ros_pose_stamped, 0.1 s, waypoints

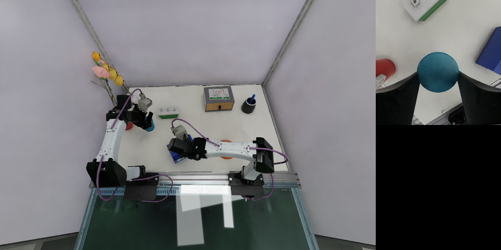R 137 52 155, 56 31 -77, -49 87 0, 35. L 288 271 203, 50 -36 -78, -57 -82 2, 67. Camera -170 0 962, 50 3 -87, 0 -100 -3
right_pose: {position: {x: 0.1367, y: 0.0517, z: 0.1549}, orientation: {x: -0.237, y: 0.911, z: 0.087, w: 0.327}}
right_gripper: {position: 0.0350}
left_pose: {position: {x: 0.2882, y: 0.2708, z: 0.2034}, orientation: {x: 0.902, y: -0.281, z: 0.311, w: 0.105}}
left_gripper: {position: 0.0669}

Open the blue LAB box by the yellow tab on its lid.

right_gripper: {position: 0.0353}
left_pose: {position: {x: 0.2964, y: 0.2700, z: 0.2101}, orientation: {x: 0.896, y: -0.282, z: 0.327, w: 0.100}}
left_gripper: {position: 0.0557}
